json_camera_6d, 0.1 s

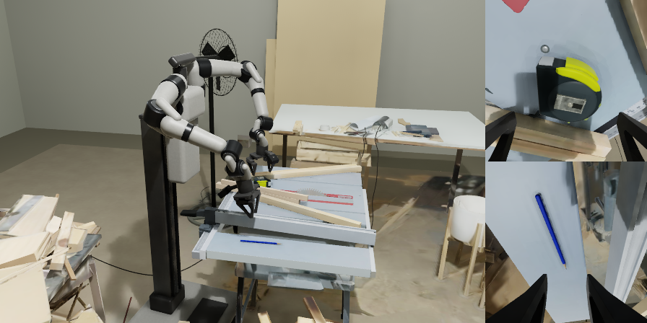R 36 184 1563, 25 92 30, 38 -38 84, 34. L 90 47 2043, 0 94 35, -85 18 -49, 89. Camera 819, 0 -94 -34
{"right": {"position": [0.036, 0.184, 1.563], "rotation": [-0.889, 0.094, 0.447, 0.384, -0.379, 0.842], "gripper": 0.034}, "left": {"position": [0.090, 0.047, 2.043], "rotation": [0.522, 0.299, -0.799, -0.853, 0.178, -0.490], "gripper": 0.089}}

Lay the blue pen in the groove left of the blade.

{"right": {"position": [0.041, 0.199, 1.560], "rotation": [-0.938, 0.163, 0.307, 0.226, -0.387, 0.894], "gripper": 0.035}, "left": {"position": [0.089, 0.049, 2.040], "rotation": [0.521, 0.294, -0.802, -0.854, 0.167, -0.493], "gripper": 0.089}}
